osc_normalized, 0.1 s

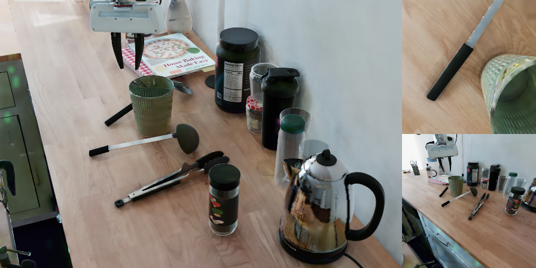R 506 102 205, -10 -26 -96, 74 -66 11, 40. Camera 154 -1156 893, 33 74 -58, 91 -41 0

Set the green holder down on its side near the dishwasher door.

[-0.001, -0.003, -0.038, 0.000, 0.000, 0.000, 0.08]
